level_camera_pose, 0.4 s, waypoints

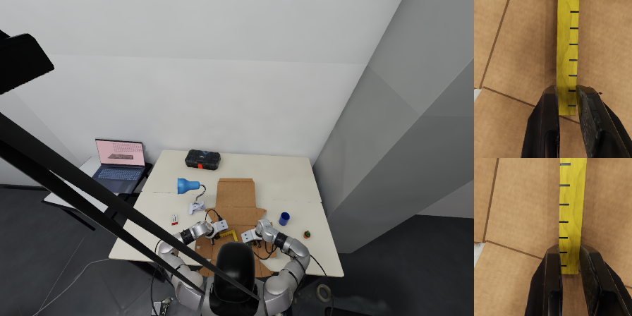R 93 1007 334, -21 97 -13, -31 6 95, 15. L -100 1002 368, 35 93 12, 37 -2 -93, 15. Camera 1034, 0 72 69, 100 0 0
R523752334479597487469506595015 L475751342535593512537498407015

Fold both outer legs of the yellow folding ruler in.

R517749335452587491484502599000 L485749346551585508516499401000
